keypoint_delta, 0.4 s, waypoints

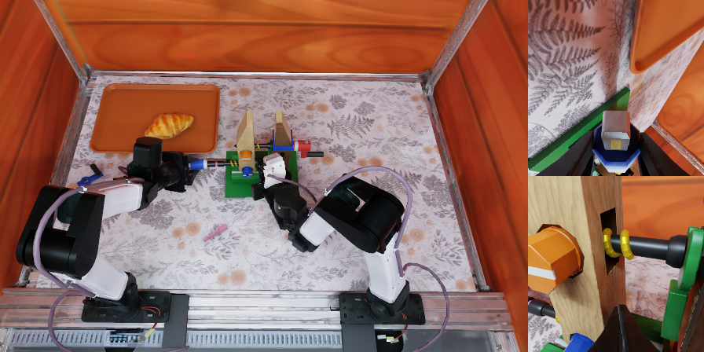R 10 846 500, -39 8 92, 92 2 39, 0. L -167 886 510, 50 61 62, -4 -69 72, 27. Camera 957, 2 88 48, 100 -3 0

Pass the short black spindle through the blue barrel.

R500500500500500500500500500 L513494506503522478500484517
